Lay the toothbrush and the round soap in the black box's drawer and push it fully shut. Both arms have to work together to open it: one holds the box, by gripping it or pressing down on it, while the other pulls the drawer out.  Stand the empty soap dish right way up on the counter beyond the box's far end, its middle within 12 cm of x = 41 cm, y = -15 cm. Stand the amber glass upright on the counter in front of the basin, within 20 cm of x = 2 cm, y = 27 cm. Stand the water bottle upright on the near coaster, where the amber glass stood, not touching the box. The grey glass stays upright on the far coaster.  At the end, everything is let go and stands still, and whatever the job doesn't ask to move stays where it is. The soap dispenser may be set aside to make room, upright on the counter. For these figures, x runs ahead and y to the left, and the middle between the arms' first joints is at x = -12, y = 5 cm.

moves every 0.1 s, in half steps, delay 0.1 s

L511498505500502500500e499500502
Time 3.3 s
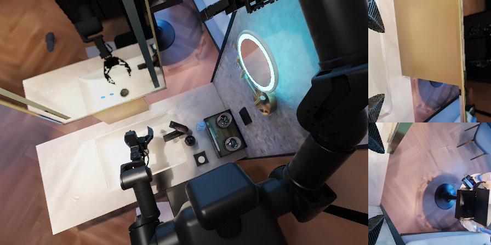C576 R521625373470584546586503551095e570584282 L432759309485560579598498521095e465717180

L541492521503510499500e497500507
L584482538505520498500e492502514
L626474551507530499500e488502521
L665468553507540499500e486502527
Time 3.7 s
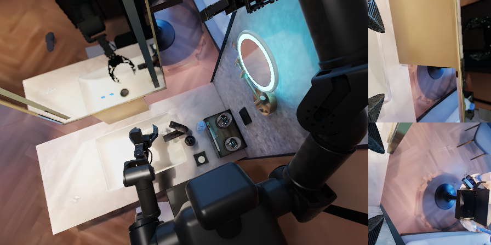C576 R521625373470584546586503551095e570584282 L443758313493558581599496511095e464718181

L695464544507548499500e482502531
L714466527506552501500e481502533
L727470502505556502500e479500532
L734478474505558502500e477498531
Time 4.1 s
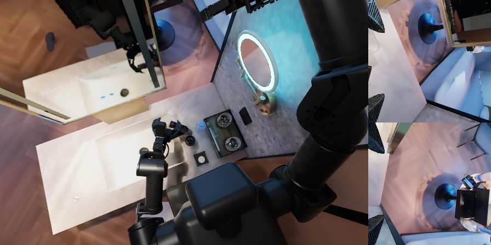C576 R521625373470584546586503551095e570584282 L483751321521555581597496478095e461718187

L727488445503558503500e476498529
L713500417500558504500e476496529
L690508395500556504500e476496524
L664518381498552505500e478494521
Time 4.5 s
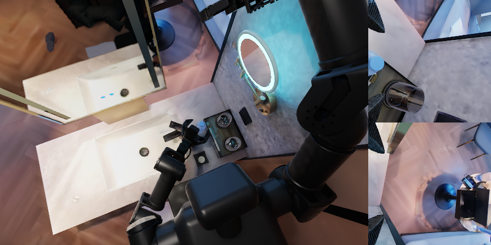C576 R521625373470584546586503551095e570584282 L528750308550555567581499441095e457717193

L635524377497548507500e478494519
L606526381497542507500e481494518
L574528395497532507500e482494511
L550522419498524505500e485496509
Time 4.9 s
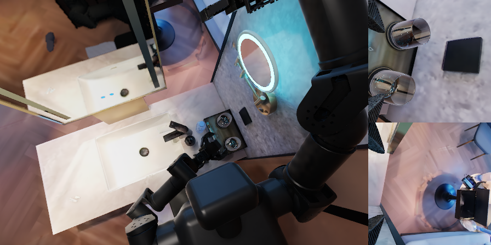C576 R521625373470584546586503551095e570584282 L555755282567559546556500417095e453717197

L527512451498514504500e491498505
L509504480499506502500e497498503
L502500496
hold
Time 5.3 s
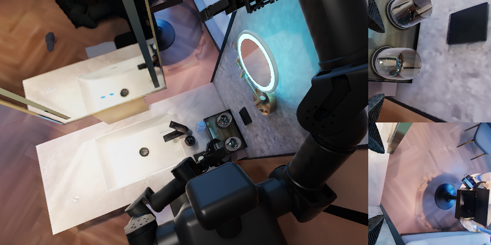C576 R521625373470584546586503551095e570584282 L559757276568560541551500414095e452716198

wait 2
L516520507
L532540517
L541548521
L542546523
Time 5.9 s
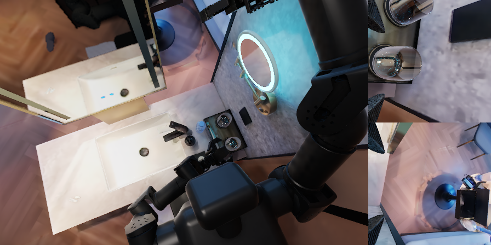C576 R521625373470584546586503551095e570584282 L562762278569560541551500414095e455717200

L543540526
L539536524
L526520516
L518516513
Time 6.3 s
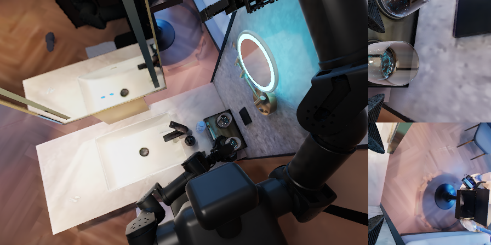C576 R521625373470584546586503551095e570584282 L570770282569560541551500414095e462718204

L519516515e511498525
L513512510500500500460e504498521
L504502506500500500460
L503498503501500498464
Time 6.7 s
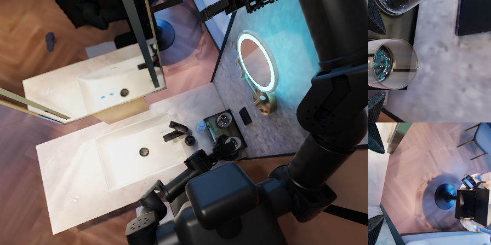C576 R521625373470584546586503551095e570584282 L573773284568561540551500414084e464717207

L502498501501500498479
L502498501500500500479
L502498501500500500479
L500490500
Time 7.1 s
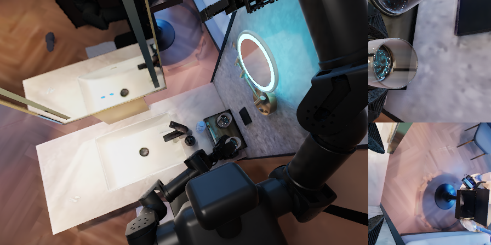C576 R521625373470584546586503551095e570584282 L573773284569560541551500414076e464717207

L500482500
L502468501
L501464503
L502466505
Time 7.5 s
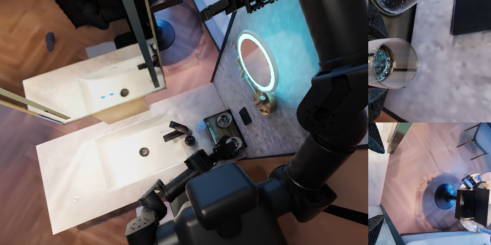C576 R521625373470584546586503551095e570584282 L573769284569561540551500414075e464717207

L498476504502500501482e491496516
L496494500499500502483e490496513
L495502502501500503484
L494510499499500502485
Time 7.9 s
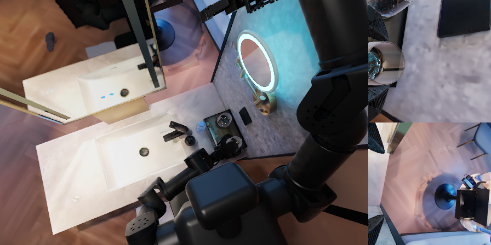C576 R521625373470584546586503551095e570584282 L574763284569559541551500414071e463717209

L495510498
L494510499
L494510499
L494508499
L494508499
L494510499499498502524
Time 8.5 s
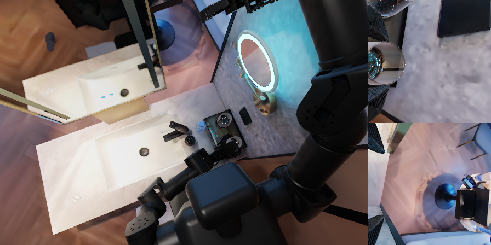C576 R521625373470584546586503551095e570584282 L574763284570559541550500414071e463717209

L495508498499498502524
L496504498499500502521
L505492502501500498510
L505492502
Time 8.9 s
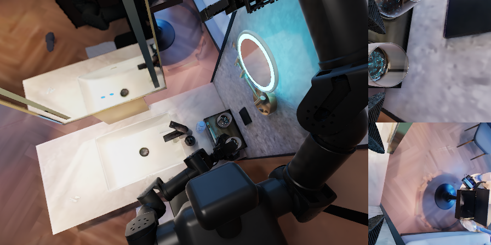C576 R521625373470584546586503551095e570584282 L573766284568561540551500414093e462717209

L504494500
L504496500
L502496501
L504520502
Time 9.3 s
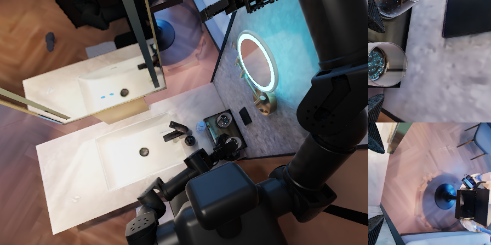C576 R521625373470584546586503551095e570584282 L573765284569560541551500414095e463717209

L504544502
L500540496
L501530494
L503528497
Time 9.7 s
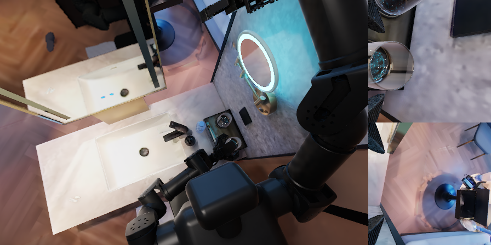C576 R521625373470584546586503551095e570584282 L574771285569560542552500414095e463717209

L500524496499502502460
L501510494499502502460e494498508
L501502498500500500464
L497502501500500500479
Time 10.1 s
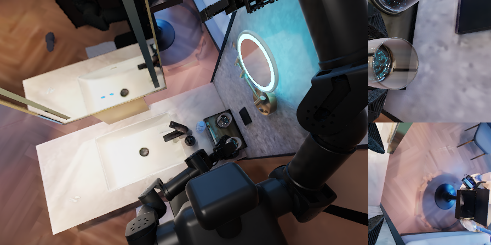C576 R521625373470584546586503551095e570584282 L574773284569560541551500414077e463717209

L497502501500500500478
L498502499500500500478
L498494499
L498484499
L500472500
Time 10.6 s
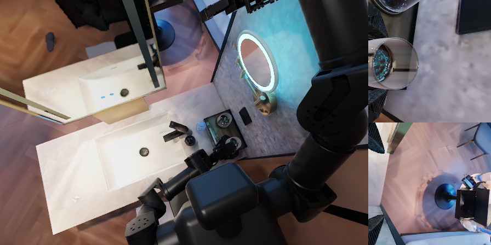C576 R521625373470584546586503551095e570584282 L574773284569560541551500414077e463717209

L503462503
L502466505
L500472504e491496516
L501484503e492496514
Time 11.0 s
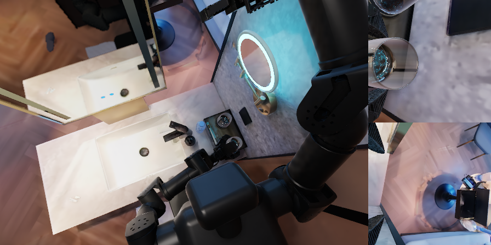C576 R521625373470584546586503551095e570584282 L574768284569560541551500414077e462717210

L498494504
hold
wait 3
L488496492500498500490
L473496486500494500490
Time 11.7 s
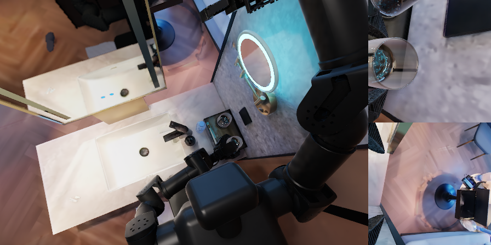C576 R521625373470584546586503551095e570584282 L573766284568560541551500414077e460716210

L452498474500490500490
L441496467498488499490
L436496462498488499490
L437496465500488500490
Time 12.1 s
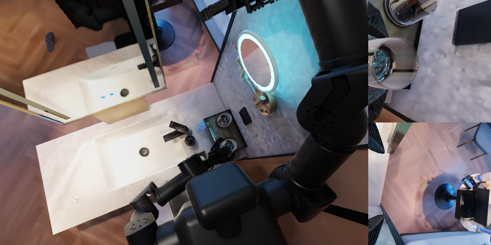C576 R521625373470584546586503551095e570584282 L563765279565560546557500418077e453716203

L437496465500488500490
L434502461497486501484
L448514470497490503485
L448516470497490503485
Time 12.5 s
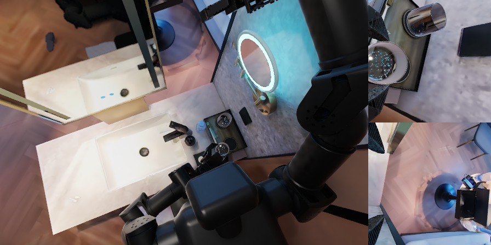C576 R521625373470584546586503551095e570584282 L552762273562558552564500423071e445714191

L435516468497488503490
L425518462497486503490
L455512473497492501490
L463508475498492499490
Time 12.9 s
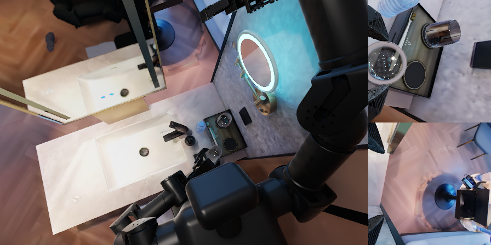C576 R521625373470584546586503551095e570584282 L540765268557560556570500428071e437709182

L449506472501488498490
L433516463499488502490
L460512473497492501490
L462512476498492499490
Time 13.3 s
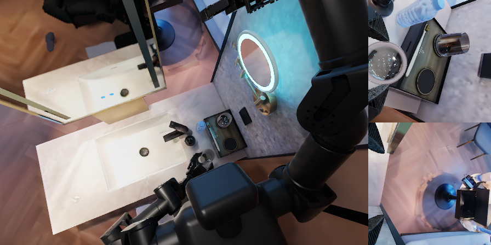C576 R521625373470584546586503551095e570584282 L530767262553560560575500434071e431704174

L451514473501488498490
L433528463499486502490
L456522471497492501490
L457522474497492501490
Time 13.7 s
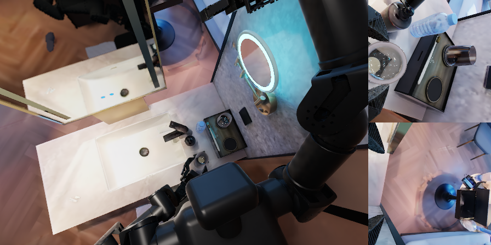C576 R521625373470584546586503551095e570584282 L520770257548560564580500439071e426697168

L448524474500488500490
L436538462499488502490
L456530471497492501490
L455528473497490501490
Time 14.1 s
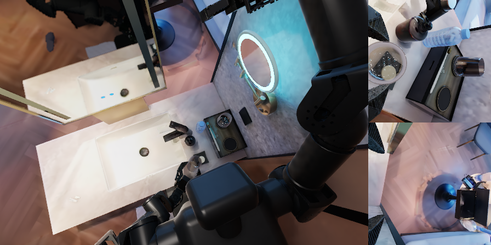C576 R521625373470584546586503551095e570584282 L510774252544560567584500445071e422692164

L448526474500488500490
L436540462499488502490
L456528471499492502490
L460530473497492501490
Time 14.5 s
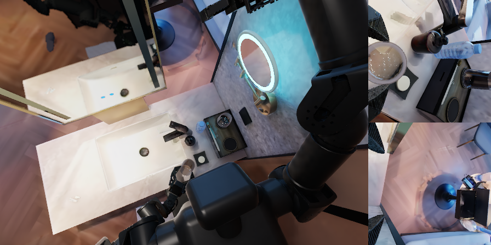C576 R521625373470584546586503551095e570584282 L500779247538560571588500452071e420688161

L452534476500488500490
L447540472498490504490
L469548477497494501490
L479566484
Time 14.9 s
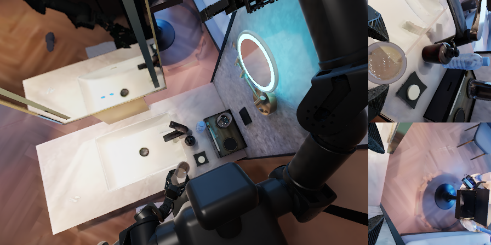C576 R521625373470584546586503551095e570584282 L493783245535557574591499458071e420687159

L482572481493500506490
L500500500500500500490
L500500500
L495510496
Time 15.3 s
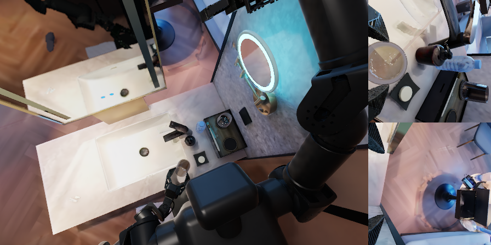C576 R521625373470584546586503551095e570584282 L494782247535554576591498459071e421688159

hold
hold
hold
L496496494490500507490
L494492489480500511490
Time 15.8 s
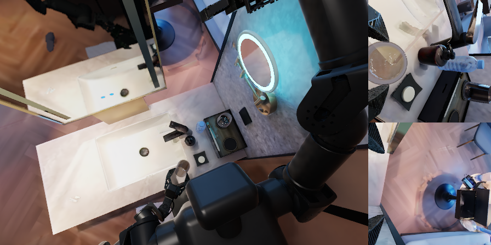C576 R521625373470584546586503551095e570584282 L493783246534557575591498459071e421687160

L498486495481500509490
L498486499483502508490
L495494496478502510490
L493496497475500513490
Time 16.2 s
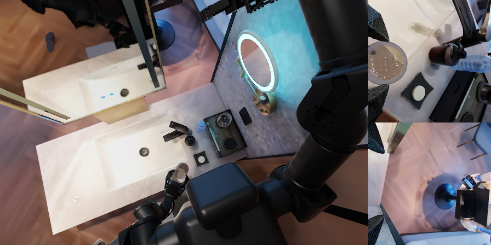C576 R521625373470584546586503551095e570584282 L492783243530570564591498459071e417684161

L496494500476500513490
L499494502476502513490
L501496503477502512490
L497496507480500511490
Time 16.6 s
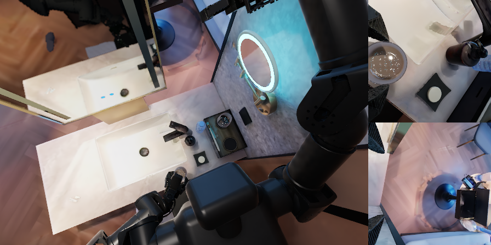C576 R521625373470584546586503551095e570584282 L491784239522586546591499459071e418688166

L495498506479500512490
L496498505479500512490
L501496512491500505490
L501498513
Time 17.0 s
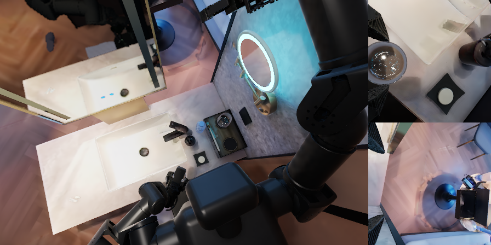C576 R521625373470584546586503551095e570584282 L490783239516593534591500459071e421695170

L498502504
hold
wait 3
L500504500
L500510500
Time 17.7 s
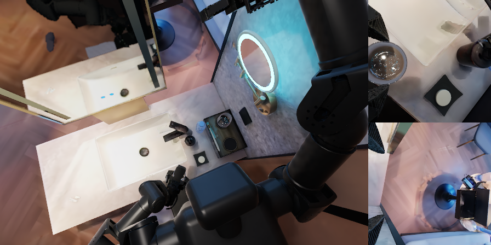C576 R521625373470584546586503551095e570584282 L490784240515593534591500459071e422696171

L500510500
L503508499
L502506501
L502506501
